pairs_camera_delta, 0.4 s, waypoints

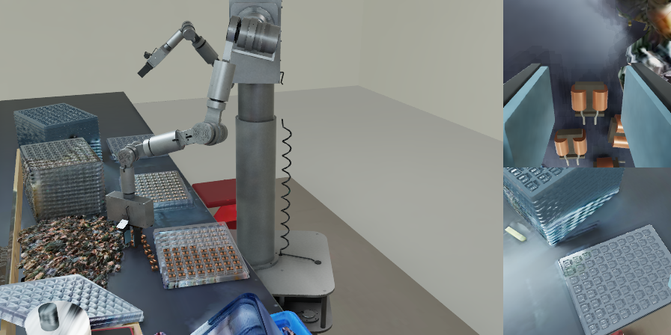R -478 -429 2581, -72 63 29, 6 -37 93, 82. L -381 233 1854, 0 94 33, -89 -15 43, 32. Base. Camera 885, 0 -94 -34

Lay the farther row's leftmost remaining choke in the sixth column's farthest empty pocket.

R: position x=+0 y=+0 z=+0 rotation rx=+0.0 ry=+0.1 rz=+0.0 | L: position x=+0 y=+12 z=+4 rotation rx=+0.0 ry=-0.2 rz=-0.1 grip=-1 | base forward=+0 left=+0 turn_left=+0.0
